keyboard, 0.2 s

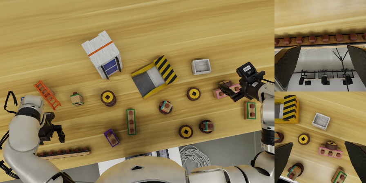R 297 699 179, -29 82 49, 86 0 51, 80. L -298 826 -15, 5 88 -47, 100 -2 7, 71. Camera 894, 0 98 20, 100 0 0

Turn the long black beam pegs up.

L> a2 f5 s3 q1
